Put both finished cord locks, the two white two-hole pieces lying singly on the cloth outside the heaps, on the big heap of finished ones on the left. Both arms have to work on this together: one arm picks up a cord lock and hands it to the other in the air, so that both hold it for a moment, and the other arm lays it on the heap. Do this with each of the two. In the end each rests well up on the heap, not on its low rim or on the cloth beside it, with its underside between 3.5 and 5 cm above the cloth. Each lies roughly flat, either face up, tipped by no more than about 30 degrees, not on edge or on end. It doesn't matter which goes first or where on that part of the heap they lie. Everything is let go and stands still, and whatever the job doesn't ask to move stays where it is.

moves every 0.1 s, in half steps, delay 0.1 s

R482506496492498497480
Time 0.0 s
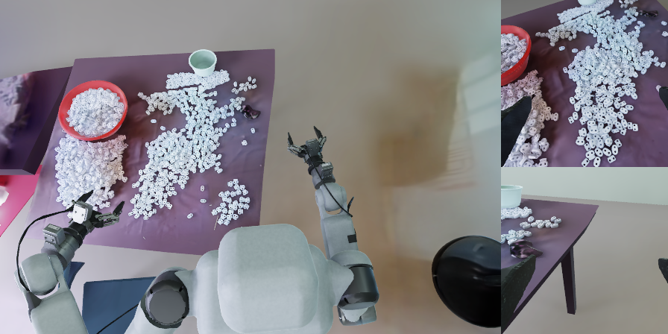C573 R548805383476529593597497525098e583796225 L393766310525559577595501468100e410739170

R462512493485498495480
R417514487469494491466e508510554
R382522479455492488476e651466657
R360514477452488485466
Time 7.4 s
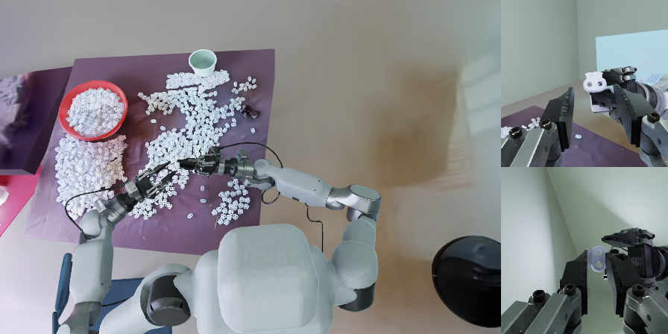C573 R442767336407463496466589469018e592777300 L442768335579488560560496420034e391757203

L517496506
L509498503
L504498501
L502500501
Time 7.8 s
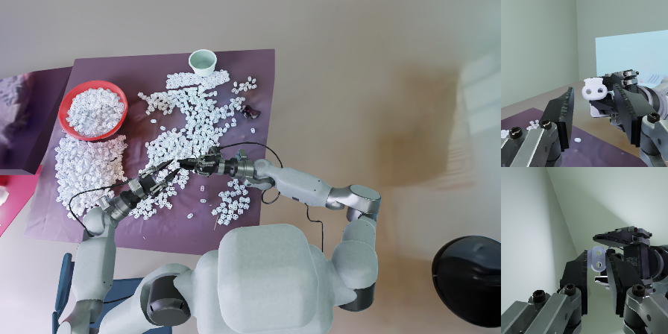C573 R442767336407463496466589469018e592777300 L443768335580488559559496420034e391757204

hold
hold
L502502501500500500477
L502502501500500500477
L500500500500500500484
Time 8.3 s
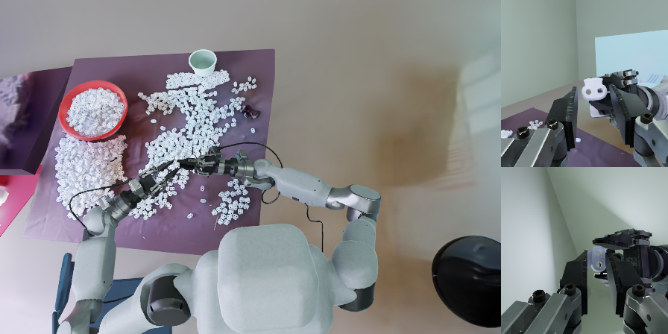C573 R442767336407463496466589469018e592777300 L444768335580488559559496419021e391757204

L500500500500500500491
L500500500500500500491
L500500500500500500491
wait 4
R500500500500500500519
R500500500500500500519
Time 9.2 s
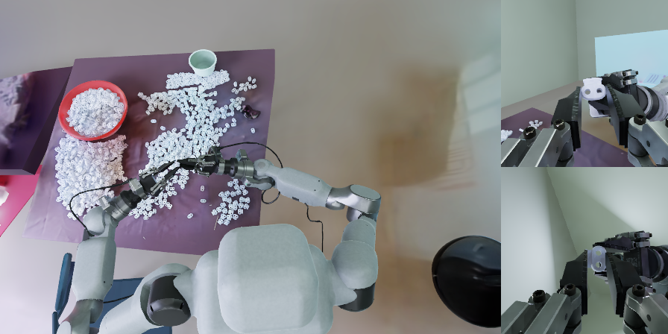C573 R442767336407463496466589469021e592777300 L444768336580488559559496419021e391757204

R500500500500500500515
hold
hold
hold
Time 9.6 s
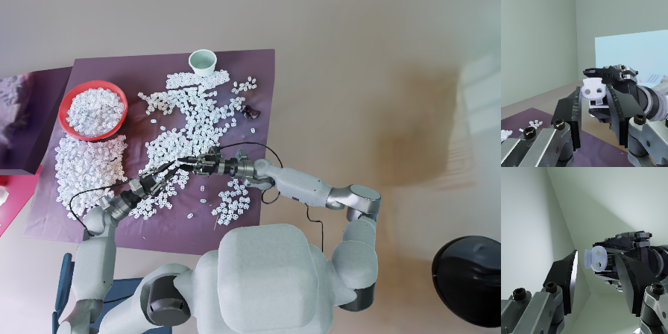C573 R442767336407463496466589469036e594776299 L443768335580488559559496419021e391756203

hold
R517506500 L486492491
R533514502 L473484482
R565538490513500492500 L430490481492490505490
R586556474528500482500e580454495 L395500485482480508490
R580558461539498474500e587436502 L378524507474470512490
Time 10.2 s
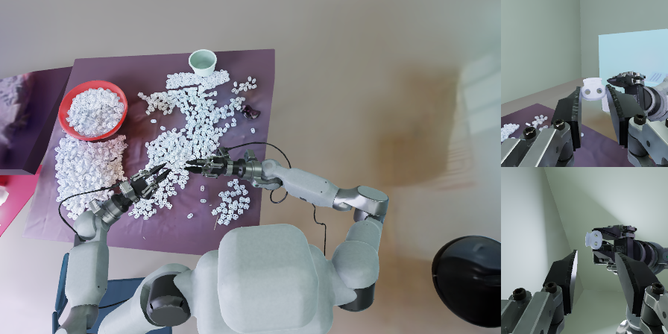C573 R454774334405469493471593478036e601772298 L432766332576494564564492424021e391752199

R560550445550496469500 L376548525467464514490
R553542443552496468500 L379558528465462515490
R553546443550496467500 L378556530467462516490
R553542443552494468500e565434485 L380554531467462516490
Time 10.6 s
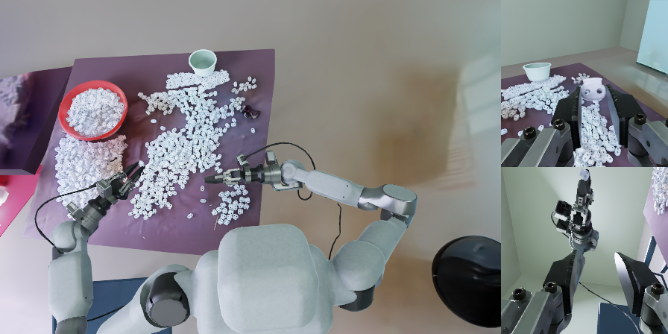C573 R467787321401502484499598519036e619758295 L403779340552522583585483451021e390745194

R553540441551494470500e560436481 L382552532467462516490
R553542441551494470500 L383552530467464516490
R552544438550496469500 L383552530465464515490
R552540438552496468500 L380554531465462515490
